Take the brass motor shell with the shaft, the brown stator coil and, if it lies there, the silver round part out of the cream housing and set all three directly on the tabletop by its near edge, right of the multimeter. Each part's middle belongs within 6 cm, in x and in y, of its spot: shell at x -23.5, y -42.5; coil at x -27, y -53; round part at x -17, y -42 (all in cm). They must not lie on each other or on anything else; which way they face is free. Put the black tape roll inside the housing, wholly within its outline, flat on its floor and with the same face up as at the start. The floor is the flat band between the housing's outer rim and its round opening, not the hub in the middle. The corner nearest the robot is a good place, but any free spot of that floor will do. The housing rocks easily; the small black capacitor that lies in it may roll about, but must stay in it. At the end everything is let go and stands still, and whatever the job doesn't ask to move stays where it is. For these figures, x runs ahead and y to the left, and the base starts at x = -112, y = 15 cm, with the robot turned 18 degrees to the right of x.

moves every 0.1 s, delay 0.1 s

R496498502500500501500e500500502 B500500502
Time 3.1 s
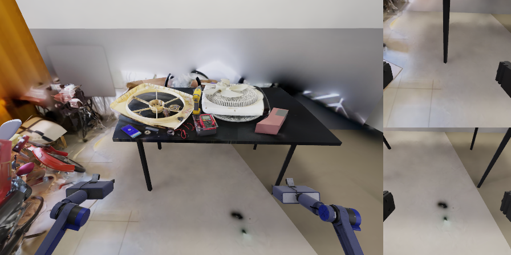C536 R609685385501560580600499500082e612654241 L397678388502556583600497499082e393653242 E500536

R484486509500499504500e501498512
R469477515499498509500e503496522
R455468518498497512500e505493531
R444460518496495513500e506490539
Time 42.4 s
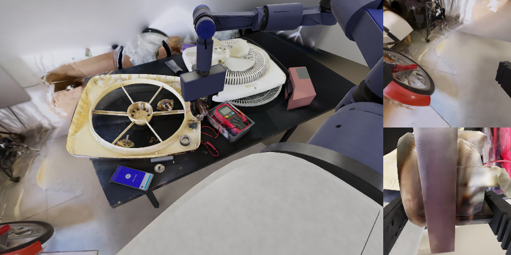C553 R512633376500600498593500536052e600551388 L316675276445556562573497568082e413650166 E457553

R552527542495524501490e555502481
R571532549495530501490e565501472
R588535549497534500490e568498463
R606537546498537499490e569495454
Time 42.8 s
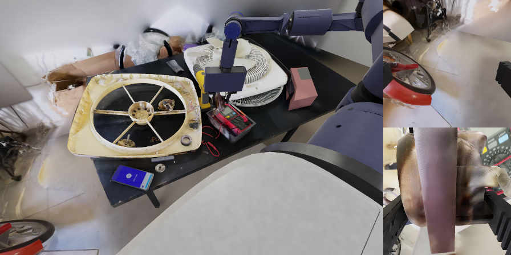C553 R540646396497600493600502494052e623551377 L316674276445556562573497568082e413650166 E457553

R619533539500537498490e565492447
R624528527501535497490e556489444
R621522515502531497490e546486445
R607514504503526497490e536488450
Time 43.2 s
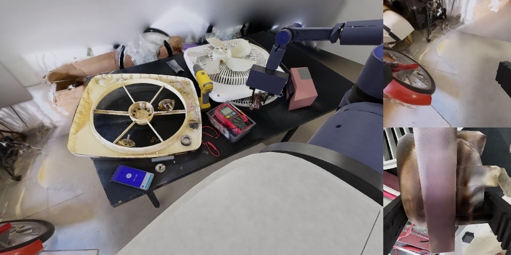C553 R585657408497600495586500449052e644547359 L316674276445556562573497568082e413650166 E457553

R584508498503520497490e525490460
R550504497502512497490e513494477
R519501498501505499490e505497491
R503500499
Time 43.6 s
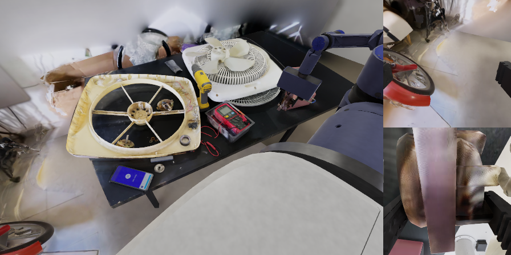C553 R615660408501600499571499430052e654544344 L316674276445556562573497568082e413650166 E457553

hold
hold
hold
R500506500
R500512500
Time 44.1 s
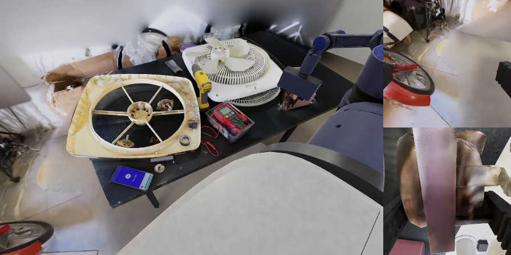C553 R615660408500600500571500429052e654543344 L316674276445556562573497568082e413650166 E457553

R500514500
R500514500
R500514500
R499514500
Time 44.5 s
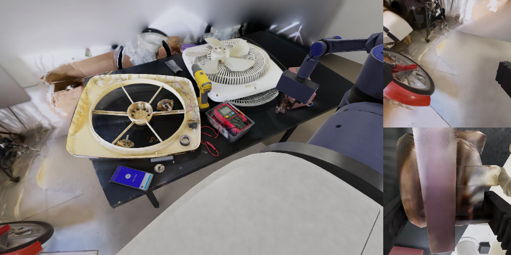C553 R615666408500600500571500429052e653544347 L316674276445556562573497568082e413649166 E457553

R499510499
R500509500
R500511500
R499510500
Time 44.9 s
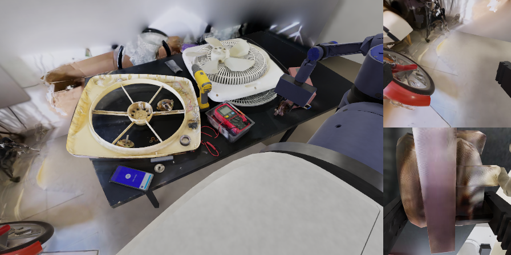C553 R615671408500600500571500429052e651544350 L316674276445556562573497568082e413650166 E457553

R500507500
R500505500
R500504500
R500502500500499500521
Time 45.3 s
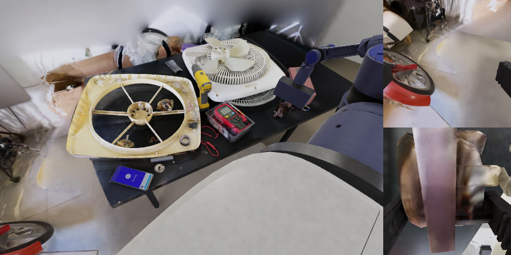C553 R615673408500600500571500429052e650544352 L316675276445556562573497568082e413650166 E457553

R500501499500499500521
R499500500500500500516
hold
hold
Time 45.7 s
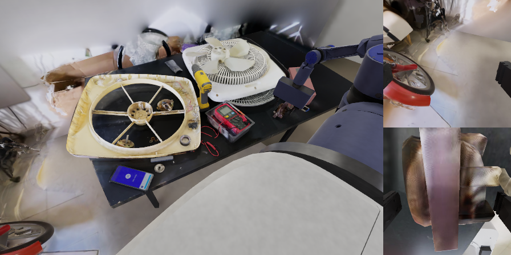C553 R615674408500600500571500430072e650544352 L316675276445556562573497568082e413650166 E457553

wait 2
R500494500
R500488500
R500486500
R500488500
R500488501
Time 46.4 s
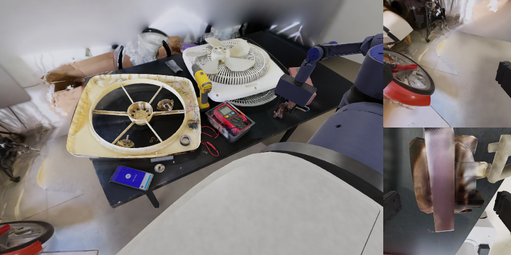C553 R615670408500600500571500430072e651544349 L316675276445556562573497568082e413650166 E457553

R500487500
R500487500
R500486500
R500486501
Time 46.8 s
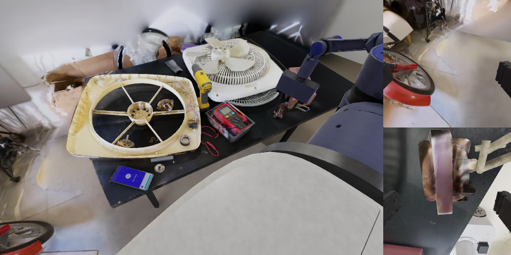C553 R615664408500600500571500430072e653543346 L316675276445556562573497568082e413650166 E457553

R500486501
R500490500
R500496500
hold
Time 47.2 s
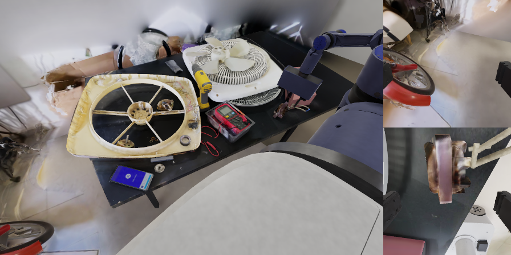C553 R615659408500600500571500430072e654544344 L316675276445556562573497568082e413650166 E457553

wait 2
R494500501e498501504
R476499501499500501500e494504512
R453497502498499502500e487507523
R434495501497497502500e481509532
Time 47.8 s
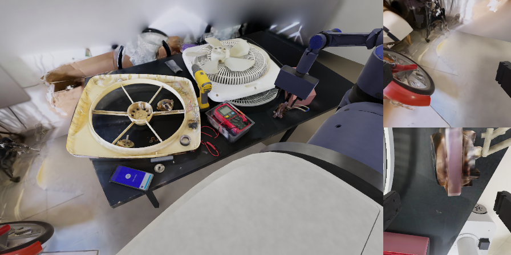C553 R608659408500600499571500429072e652544347 L316675276445556562573497568082e413650166 E457553

R419492497497496502500e474510539
R412487492498496502500e468509541
R408483486498495501500e462508543
R409480480499495500500e456506543
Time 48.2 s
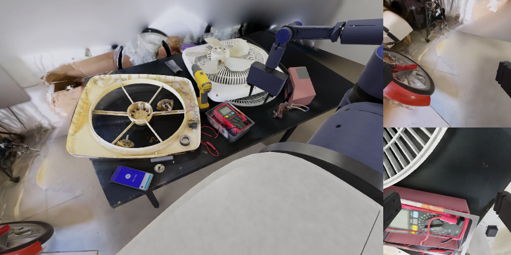C553 R573654406496600495573499432072e641548363 L316675276445556562573497568082e413650166 E457553

R413477475501495499500e453503540
R421474473502495499500e451501536
R434476471502495499500e453498529
R446478472503496499500e457497523
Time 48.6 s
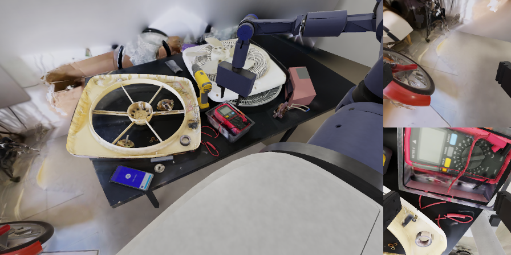C553 R539645395499600495577498436072e622550379 L316675276445556562573497568082e413650166 E457553

R457481475503497499500e463497518
R469487481502497499500e471497513
R483493489e483498507
R494497496e494499502
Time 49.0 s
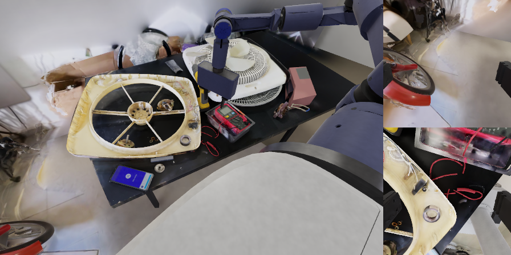C553 R522638385500600498579499439072e608549386 L316675276445556562573497568082e413650166 E457553

hold
hold
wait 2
R496501502e496500502
R484503507501500500500e484501506
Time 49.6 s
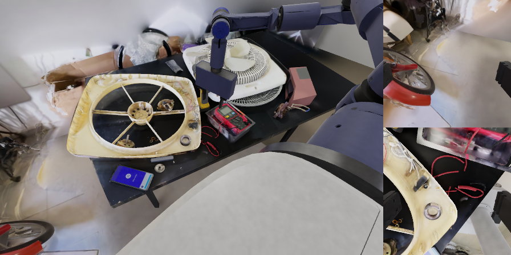C553 R521637385500600499579499439072e605549387 L316675276445556562573497568082e413650166 E457553

R469505511502499500500e467503511
R454508513502498499500e452506514
R440511512e437509513
R428514507501498500500e427511510
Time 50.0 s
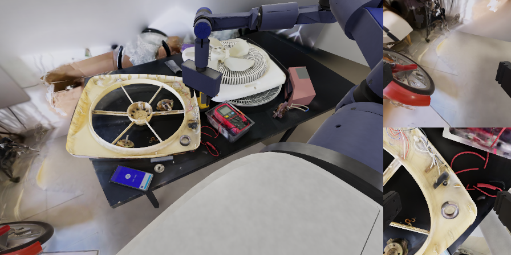C553 R505639390501600501580500440072e590550391 L316675276445556562573497568082e413650166 E457553

R419517499501497500500e418514503
R415518489501497500500e415517495
R413519478e414518486
R415520468499497501500e416519478
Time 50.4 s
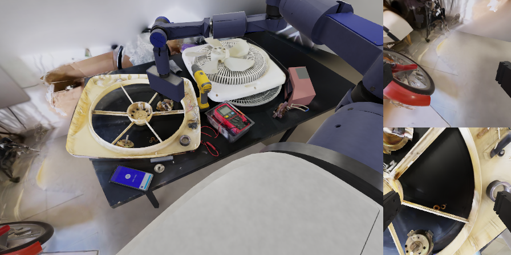C553 R467647389501600503582501442072e552557389 L316675275445556562573497568082e413650166 E457553

R422520459499497501500e423519471
R431519455499498500500e431518466
R442516454498498500500e441516465
R455513458e454512468
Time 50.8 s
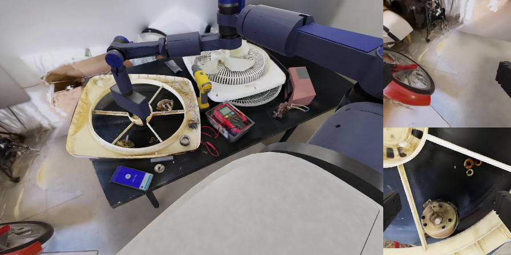C553 R440654374500600502583501444072e526563379 L316675275445556562573497568082e413650166 E457553

R468510466498499500500e467509474
R481506479e481505484
R493502492e493502494
R499500498
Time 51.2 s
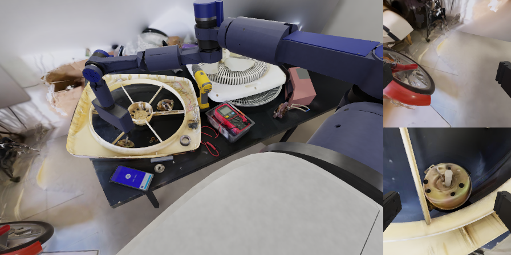C553 R428658362500600500584500445072e513567370 L316675275445556562573497568082e413650166 E457553

hold
hold
hold
R500500500500499500462
R500500500500499500462
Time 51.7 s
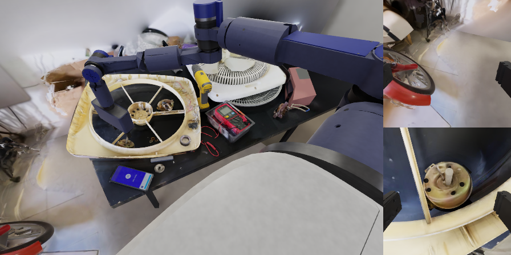C553 R428658362500600500584500445065e513567370 L316675275445556562573497568082e413650166 E457553

R500500500500500500475
R500500500500500500492
hold
hold
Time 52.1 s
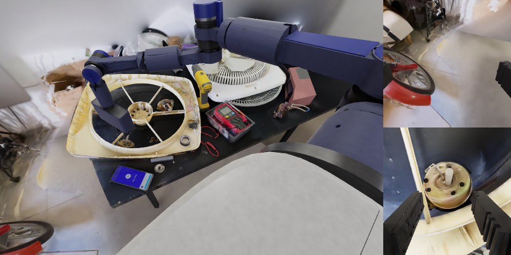C553 R428658362500600500584500446037e513567370 L316675275445556562573497568082e413650166 E457553

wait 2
R500506500
R501512501
R501514500500499500500
R501514500
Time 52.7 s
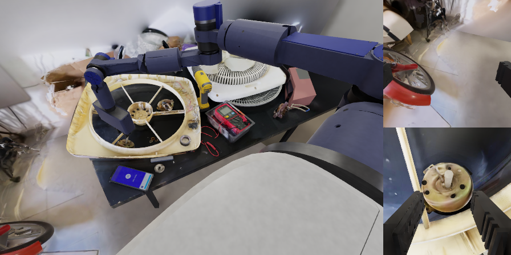C553 R428661362500600499584500446036e513569370 L316675275445556562573497568082e413650166 E457553

R500514500
R500514500
R500514499
R500514500
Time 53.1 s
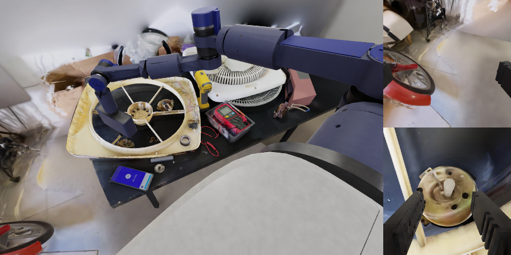C553 R428667362500600499584500446036e512572369 L316675275445556562573497568082e413650166 E457553

R500513500
R500510499
R500508499
R500504500500499500465
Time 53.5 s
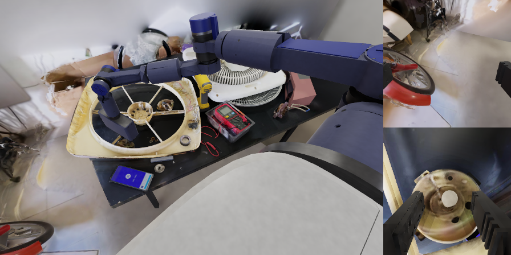C553 R428672362500600499584500446036e512574368 L316675275445556562573497568082e413650166 E457553

R500501500500499500465
R500500500500500500478
R500500500500500500493
R500500500500500500493
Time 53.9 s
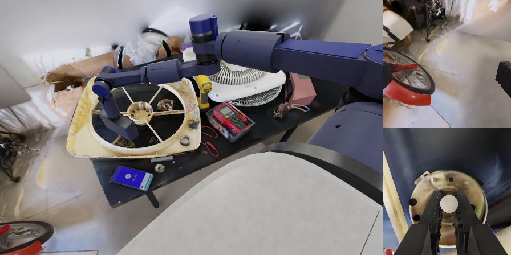C553 R428672362500600499585500447008e512575368 L316675275445556562573497568082e413650166 E457553

R500500500500500500493
R504500504
R509500508
R507500505
R507500504
R509499504
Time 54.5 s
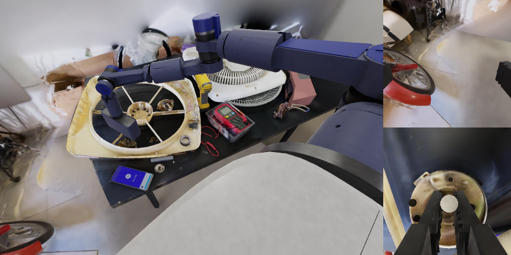C553 R431672364499600499585500447008e515575370 L316675275445556562573497568082e413650166 E457553

R511498505
R511498505
R510497505
R510495504
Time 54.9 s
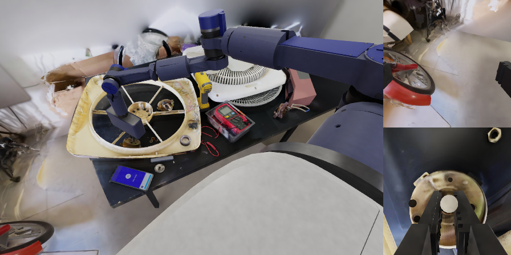C553 R435672365500600499585500447008e518574373 L316675275445556562573497568082e413650166 E457553

R508492504
R505490503
R502488501
R500487500
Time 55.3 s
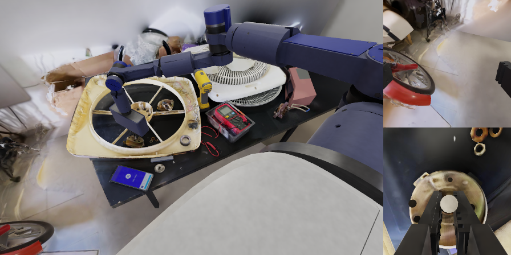C553 R439670366501600499585499447008e521572376 L316675275445556562573497568082e413650166 E457553

R499486500
R500485500
R500485501
R500486501
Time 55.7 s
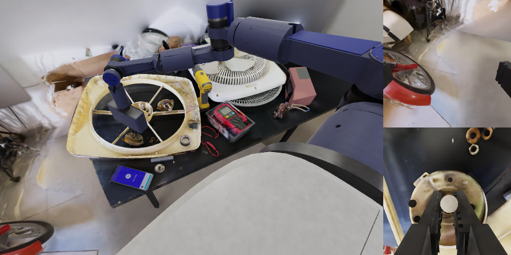C553 R439663367501600499585499447008e522569377 L316675275445556562573497568082e413650166 E457553

R499486500
R499486500
R500486500
R500486501
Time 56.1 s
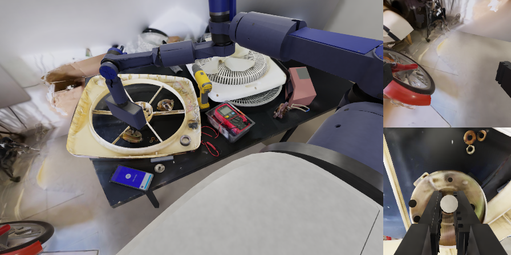C553 R439658366501600499585499447008e523566377 L316675275445556562573497568082e413650166 E457553

R499486500
R499486500
R500485500
R500485500
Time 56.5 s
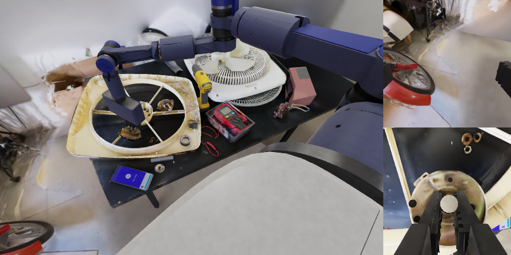C553 R439652366501600499585499447008e523563378 L316675275445556562573497568082e413650166 E457553

R499486501
R499492501
R500498500
hold
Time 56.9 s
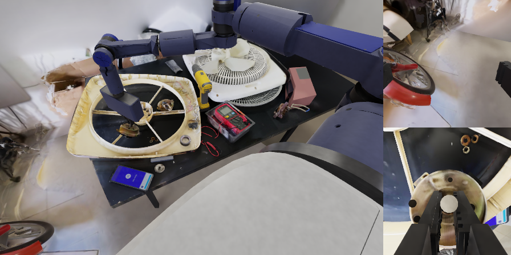C553 R439648367500600499585499447008e524561379 L316675275445556562573497568082e413650166 E457553

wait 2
R503498502e503499502
R513495510500502500493e513497508
R528491519500504500493e528494516
R541487525500505500493e541491521
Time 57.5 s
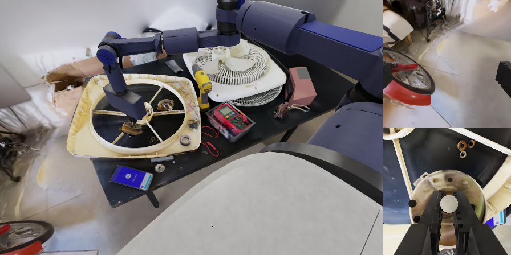C553 R443647369500600499584499446008e528560381 L316675275445556562573497568082e413650166 E457553

R552483529500506500493e553489523
R563480529500507500493e563487522
R571479527501508499493e571487518
R575479521501508499493e576487512
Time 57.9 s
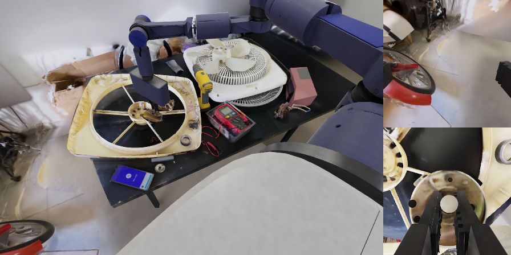C553 R467639380501600499578499438008e552555390 L316675275445556562573497568082e413650166 E457553

R577480514500508500493e579488506
R576481506500508501493e579489499
R571484500500508501493e573491493
R561486495500507500493e563494489
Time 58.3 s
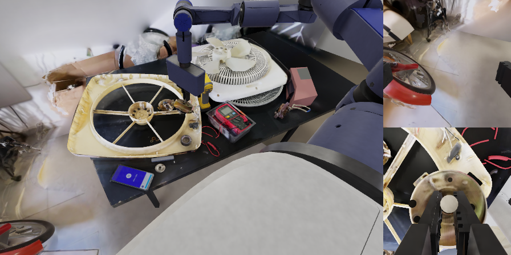C553 R499631384501600499571499430008e583550392 L316675276445556562573497568082e413650166 E457553

R551489492500505500493e551496487
R537493493500504500493e539497488
R522496495e522499492
R508499499e509500497
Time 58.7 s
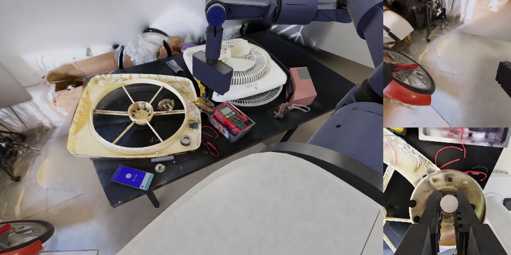C553 R518626381501600499566499425008e603548387 L316675276445556562573497568082e413650166 E457553

hold
hold
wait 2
R505503503500501500493e506501498
R517511511499503501493e520502492
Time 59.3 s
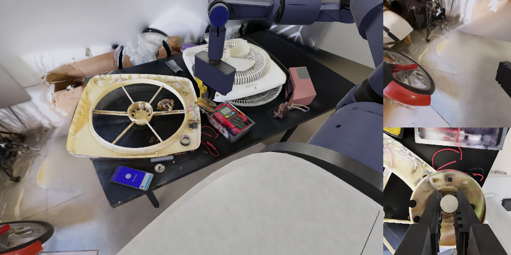C553 R519626381501600499566499424008e606548386 L316675276445556562573497568082e413650166 E457553

R535522520497505501493e537504484
R554531526497507501493e551505475
R570537527498509501493e560503465
R584539525499510501493e564500455
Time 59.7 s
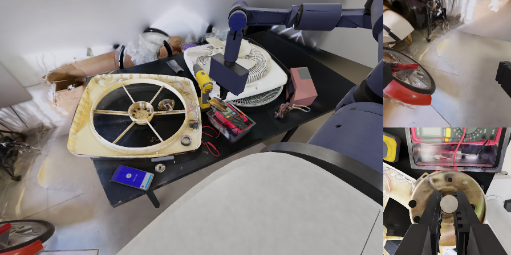C553 R536636390498600497560498420008e622549378 L316675276445556562573497568082e413650166 E457553

R594539518500510500493e561497448
R598536510501510499493e555493444
R597531503501509498493e546490443
R585523496502508498493e536490449
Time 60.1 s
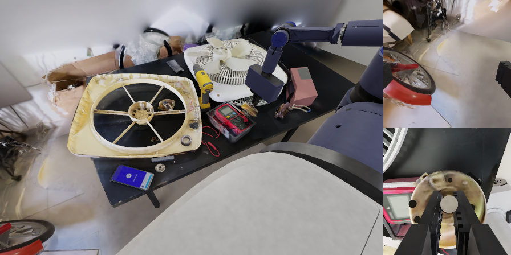C553 R576653396499600497549498413008e645547357 L316675276445556562573497568082e413650166 E457553

R566515493502506498493e524490459
R540508494501503499493e513494476
R516503497e505498491
R503501500
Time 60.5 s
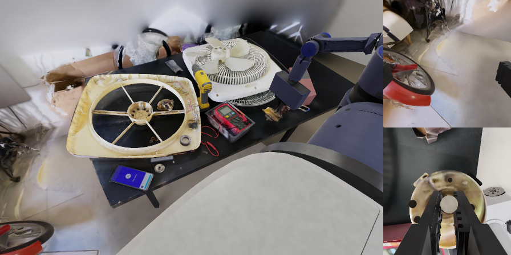C553 R600658394501600499543499410008e655544342 L316675276445556562573497568082e413650166 E457553

hold
hold
hold
R499506500
R499512500
